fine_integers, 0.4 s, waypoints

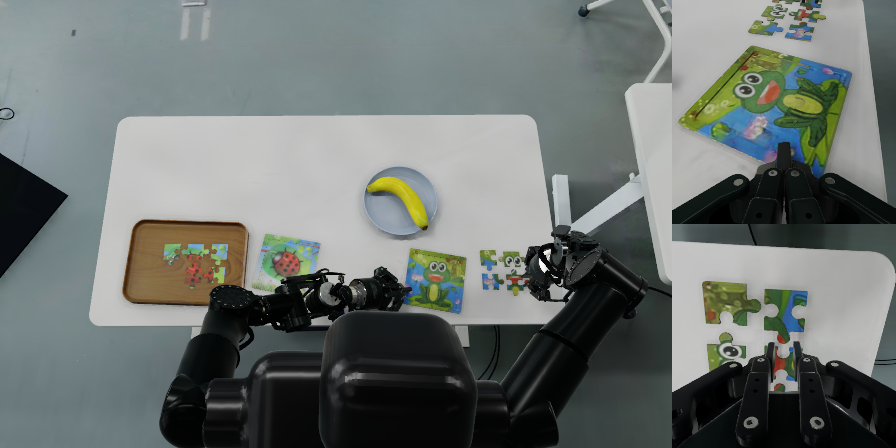R 319 -445 28, -1 0 -100, -100 -8 1, 20. L 286 -140 18, 21 -78 -59, -96 -26 0, 0. Camera 20 29 1296, 32 1 -95, 3 -100 0
31923,-44519,2821,23075,-21232,-36,2041,28645,-14026,1838,19040,-14516,9688,0

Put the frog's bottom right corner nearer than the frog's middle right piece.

31729,-40610,4187,25970,-17653,64,2050,28650,-13232,890,19415,-14719,9470,0
